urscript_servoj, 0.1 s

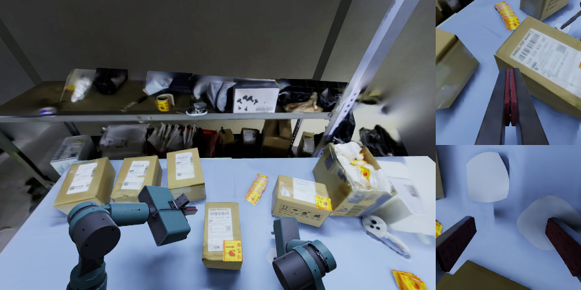R joints 101 -120 53 105 -36 -101 -66, 413 -187 26, 36 1 -93, -93 1 -36, 66. L joints -91 -119 143 -135 18 104 24, 469 82 151, 40 -59 -70, -82 -57 1, 0. Base. Camera 206 3 665, 74 0 -68, 1 -100 0
servoj([1.7659, -2.0931, 0.9261, 1.8251, -0.6342, -1.7577, -1.1599]) # right
rq_move(61) # right
servoj([-1.5885, -2.0838, 2.4972, -2.3611, 0.3078, 1.8195, 0.4106]) # left
rq_move(255) # left
set_base([0.000, 0.000, 0.0000])

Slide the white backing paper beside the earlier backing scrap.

servoj([1.7621, -2.0912, 0.9278, 1.8310, -0.6330, -1.7648, -1.1663]) # right
rq_move(60) # right
set_base([0.000, 0.000, -0.0005])
